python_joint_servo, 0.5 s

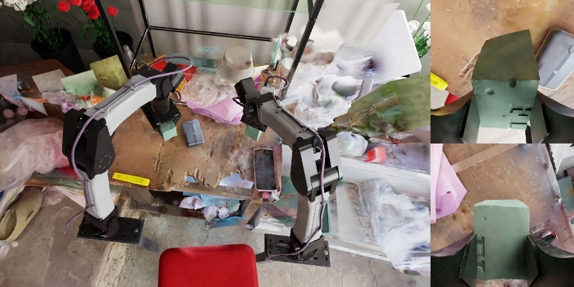R joints 28 117 92 -44 30 46, 426 -155 86, 52 -29 -81, -42 -90 5, 47. L joints -22 113 99 -72 -13 -61, 352 180 119, 15 18 -97, 64 -76 -4, 52. Camera -94 -31 864, 47 3 -88, 11 -99 2
right.servo_j([0.491, 2.034, 1.606, -0.765, 0.522, 0.806])
right.gripper.move(0.047)
left.servo_j([-0.384, 1.964, 1.726, -1.256, -0.231, -1.068])
left.gripper.move(0.052)

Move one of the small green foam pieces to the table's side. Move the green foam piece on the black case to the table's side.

right.servo_j([0.395, 1.872, 1.419, -0.574, 0.405, 0.555])
right.gripper.move(0.037)
left.servo_j([-0.234, 1.766, 1.447, -1.092, -0.176, -0.762])
left.gripper.move(0.037)
